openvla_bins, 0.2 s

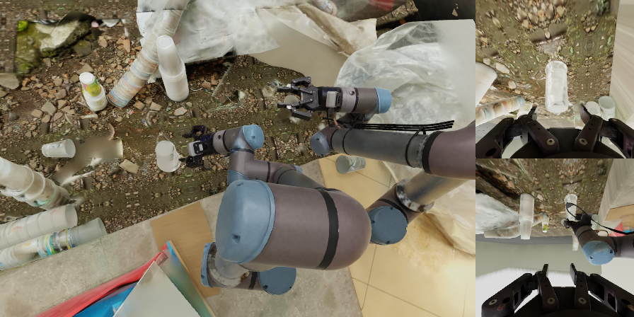R 131 -187 791, -100 -4 1, -4 96 -28, 48. L -203 -36 942, -83 9 55, -9 95 -29, 87. Camera 1125, 16 -28 -95

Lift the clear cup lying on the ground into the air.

128 128 128 128 128 128 139 123 128 132 128 128 128 255
